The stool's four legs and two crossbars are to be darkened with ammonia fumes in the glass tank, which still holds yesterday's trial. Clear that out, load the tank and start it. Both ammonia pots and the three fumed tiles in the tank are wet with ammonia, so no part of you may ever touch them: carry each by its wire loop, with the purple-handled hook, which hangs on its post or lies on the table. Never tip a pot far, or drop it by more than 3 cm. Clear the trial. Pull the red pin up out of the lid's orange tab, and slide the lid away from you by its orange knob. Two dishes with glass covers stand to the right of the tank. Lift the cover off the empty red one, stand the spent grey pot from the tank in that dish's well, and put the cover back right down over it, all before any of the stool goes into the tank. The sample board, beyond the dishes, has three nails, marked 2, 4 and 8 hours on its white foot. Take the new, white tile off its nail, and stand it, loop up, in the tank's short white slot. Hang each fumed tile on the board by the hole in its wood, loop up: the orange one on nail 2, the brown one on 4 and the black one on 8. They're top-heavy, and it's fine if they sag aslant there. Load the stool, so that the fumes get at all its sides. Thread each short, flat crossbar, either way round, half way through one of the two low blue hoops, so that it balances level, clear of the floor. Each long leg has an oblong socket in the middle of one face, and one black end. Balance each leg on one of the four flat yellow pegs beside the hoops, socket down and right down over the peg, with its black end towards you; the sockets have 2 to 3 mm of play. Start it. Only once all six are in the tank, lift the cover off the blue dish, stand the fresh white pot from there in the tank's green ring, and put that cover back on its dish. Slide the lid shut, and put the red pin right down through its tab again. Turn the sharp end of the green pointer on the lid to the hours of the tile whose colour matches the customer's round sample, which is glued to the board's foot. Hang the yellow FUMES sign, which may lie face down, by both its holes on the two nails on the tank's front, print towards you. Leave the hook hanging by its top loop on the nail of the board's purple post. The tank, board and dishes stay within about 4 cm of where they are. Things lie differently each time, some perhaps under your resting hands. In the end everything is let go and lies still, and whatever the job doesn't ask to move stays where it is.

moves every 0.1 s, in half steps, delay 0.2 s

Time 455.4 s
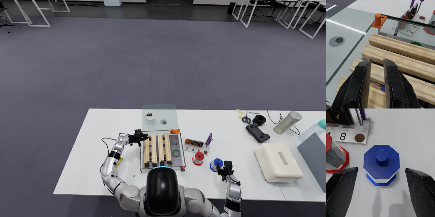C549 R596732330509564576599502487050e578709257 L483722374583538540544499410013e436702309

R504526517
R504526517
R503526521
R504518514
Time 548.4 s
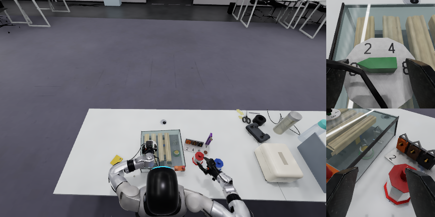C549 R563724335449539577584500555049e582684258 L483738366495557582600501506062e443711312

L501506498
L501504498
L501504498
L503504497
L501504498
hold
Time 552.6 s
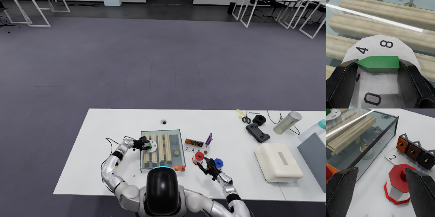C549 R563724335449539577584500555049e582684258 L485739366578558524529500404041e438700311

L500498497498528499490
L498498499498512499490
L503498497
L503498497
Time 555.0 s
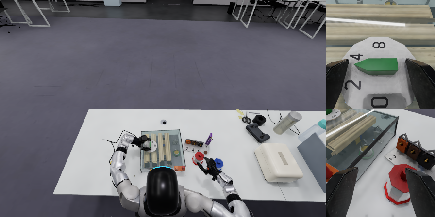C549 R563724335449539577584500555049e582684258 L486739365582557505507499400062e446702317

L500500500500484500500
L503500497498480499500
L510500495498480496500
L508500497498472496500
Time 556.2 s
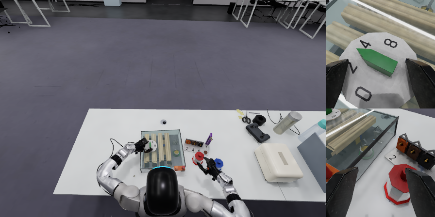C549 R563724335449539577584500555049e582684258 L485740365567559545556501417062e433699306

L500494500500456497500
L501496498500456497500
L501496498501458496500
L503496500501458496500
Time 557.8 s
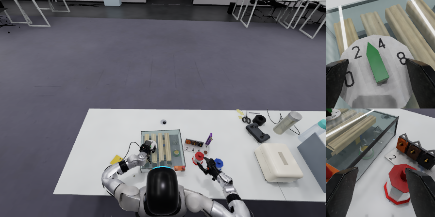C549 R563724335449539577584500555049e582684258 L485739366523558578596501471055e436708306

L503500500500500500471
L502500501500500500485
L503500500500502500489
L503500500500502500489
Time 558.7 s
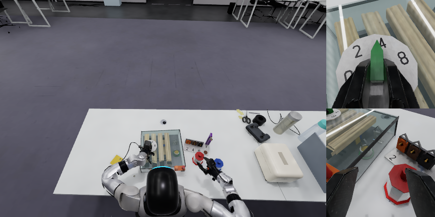C549 R563724335449539577584500555049e582684258 L485739366523558578596500472012e436708306

L501500498500510500490
L501498498500520500490
L504500498500526500490
L503500500500528500490
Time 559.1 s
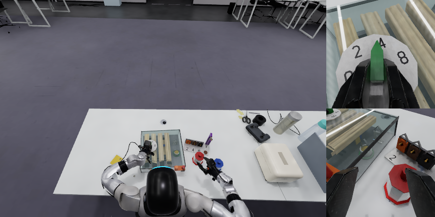C549 R563724335449539577584500555049e582684258 L485739366526558577595500468012e435708305

L503500500500518500490
L503500500500508500490
hold
hold
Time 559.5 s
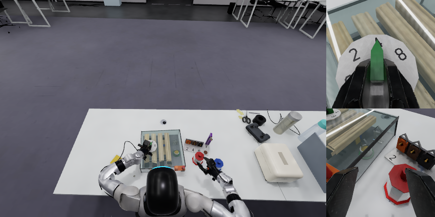C549 R563724335449539577584500555049e582684258 L485739366536558573590500456012e433705304

hold
L501500498500500500540
L501500498500500500540
L497498500502498501540
L496498502502498501521
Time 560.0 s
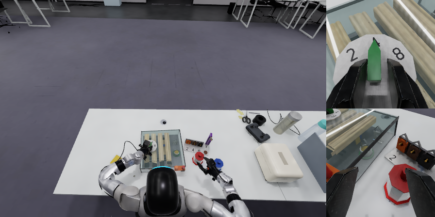C549 R563724335449539577584500555049e582684258 L486739366537558572589499455031e433705304

L496498502502498501508
L496500502
hold
hold
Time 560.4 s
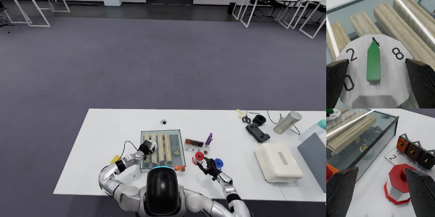C549 R563724335449539577584500555049e582684258 L486739366537558573589500455062e433705304

hold
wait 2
L495480488
L490462478
L490448468
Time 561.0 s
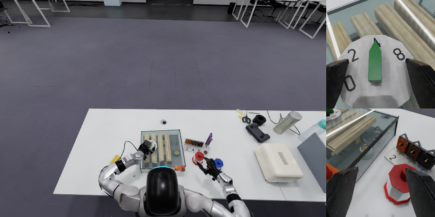C549 R563724335449539577584500555049e582684258 L485739366536558573590501456062e433704304

L495444466
L500464476
L503484487
L504498495
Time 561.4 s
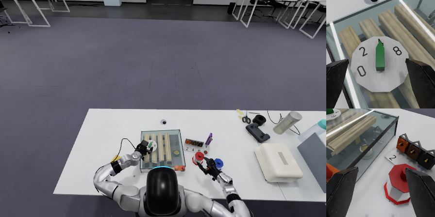C549 R563724335449539577584500555049e582684258 L482730361535557574590502456062e430699301

hold
hold
hold
L472510489490500502522
L446518480484502507522
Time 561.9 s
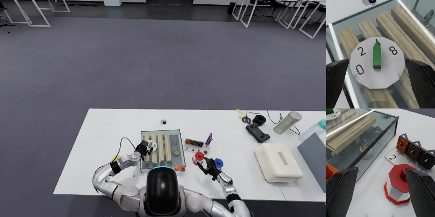C549 R563724335449539577584500555049e582684258 L483729360536557574589501455062e429698300

L428524473478502510511
L456518481485502505500
L453520481485500505500
L443522478481502507500
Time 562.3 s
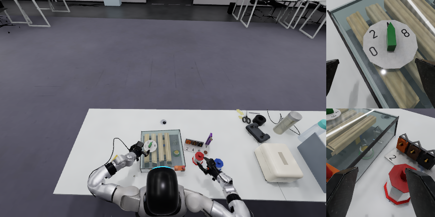C549 R563724335449539577584500555049e582684258 L474731357534565568589502455084e426693295

L423526473480500512500
L449518483486500507500
L449518483486500507500
L439522479482502508500
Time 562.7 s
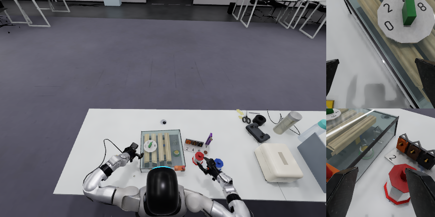C549 R563724335449539577584500555049e582684258 L464735353531573561588501453084e425689290

L417528474478500513500
L443524480484498510500
L440524481482498511500
L431526476480500512500
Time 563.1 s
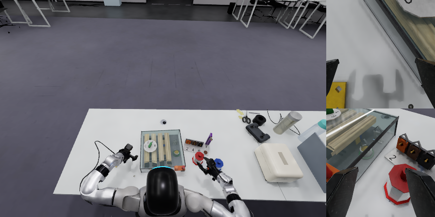C549 R563724335449539577584500555049e582684258 L455737349529580553588500452084e425686286

L411530472477498515500
L436520482485498511500
L437522481482498511500
L430526477478498513500
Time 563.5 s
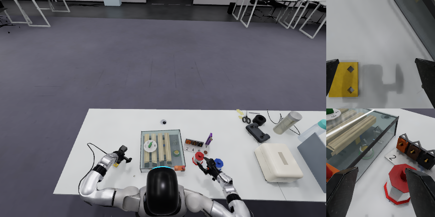C549 R563724335449539577584500555049e582684258 L445741346525586544587500451084e424685285

L421526475477498515500
L440520481482498511500
L446516483487498510500
L452516485487498510500
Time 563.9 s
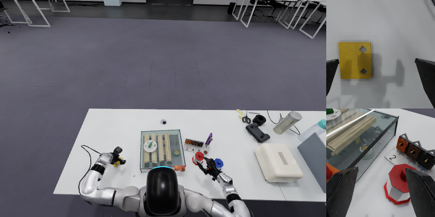C549 R563724335449539577584500555049e582684258 L435744343520592534587499450084e425685286

L452514485488498508500
L459512486489498507500
L464510487491498508500
L471510491492500506500
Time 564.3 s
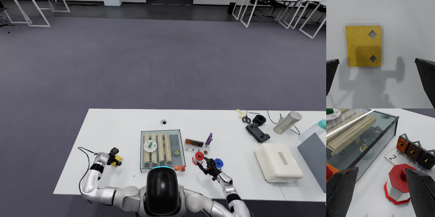C549 R563724335449539577584500555049e582684258 L428746340517595527587499450084e425686287

L472508492493500505500
L472508492495498506500
L472508492495498506500
L475506492493498505500
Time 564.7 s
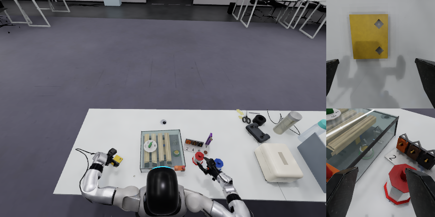C549 R563724335449539577584500555049e582684258 L425748339515596523586499450084e425687288

L481504494
L485504495
L490504494
L491502495
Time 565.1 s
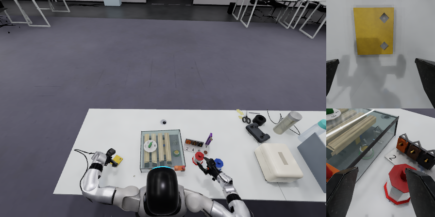C549 R563724335449539577584500555049e582684258 L423748339514597521586499450084e425687289

L491502495
L491502495
L491502495
L493500496
L496500499
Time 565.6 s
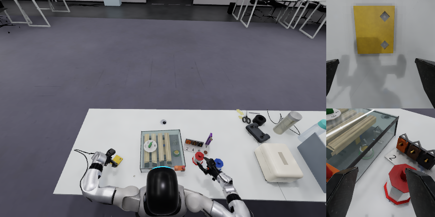C549 R563724335449539577584500555049e582684258 L422749338513597520586499450084e425687289

hold
hold
hold
hold
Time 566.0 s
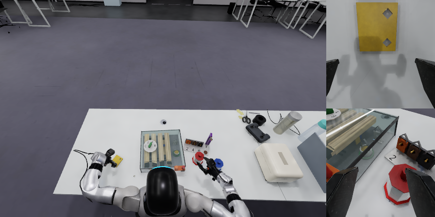C549 R563724335449539577584500555049e582684258 L421749338512597520587499450084e425687289

L503520505
L506536508
L502532507
L500526506
L503526505
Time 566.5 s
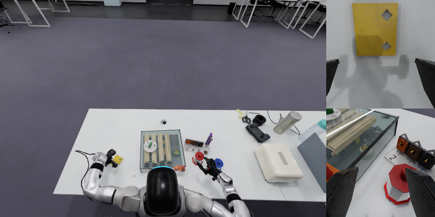C549 R563724335449539577584500555049e582684258 L422752339513597520587499450084e425689290

L503528505
L503522505
L502514504
L502514501
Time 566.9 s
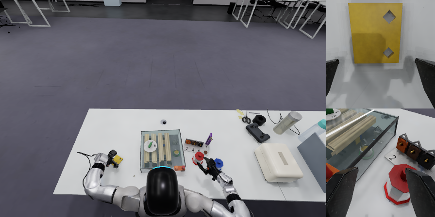C549 R563724335449539577584500555049e582684258 L422757340513597520587499450084e425692292

L502516501
L502518501
L500518503
L499512502
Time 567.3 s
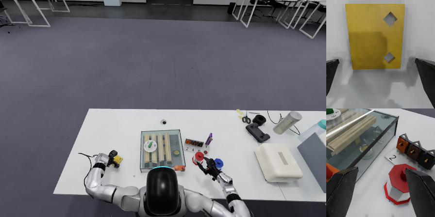C549 R563724335449539577584500555049e582684258 L423759341513597520587499450084e426693292

L500506500
hold
hold
hold
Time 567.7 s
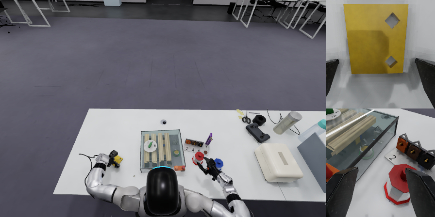C549 R563724335449539577584500555049e582684258 L423761341513597520587499450084e426694293

L501502498500500500460
L501502498500500500460
L503500500500500500460
L502500501500500500460
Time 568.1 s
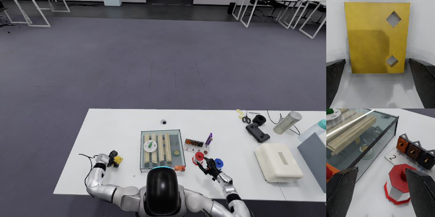C549 R563724335449539577584500555049e582684258 L422761341512597520587500451063e426694293

L500500500500500500460
L500500500500500500460
hold
hold
